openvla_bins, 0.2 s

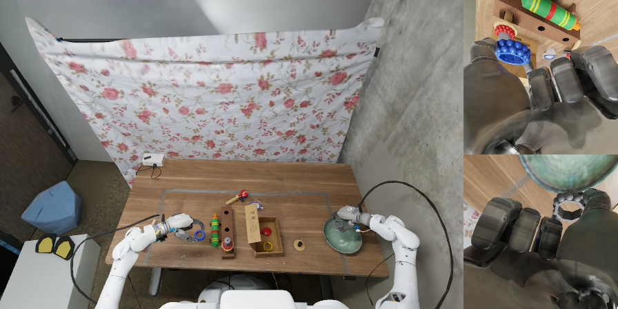R 546 356 1252, 6 66 75, 18 73 -66, 44, tips -61 -136 235, -60 -193 236, -29 -144 135, -8 -146 131, 11 -151 124. L -157 381 1161, 45 70 56, 34 -71 61, 48, tips -72 138 224, -74 199 225, -32 151 125, -12 153 123, 9 160 116. Camera 1332, 0 -67 -75

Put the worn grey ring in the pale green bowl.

140 133 136 128 131 131 0 128 128 128 128 128 128 128 128 128 128 128 128 128 128 128 128 128 128 128 128 128 2 128 128 128 128 128 128 128 128 128 128 128 128 128 128 128
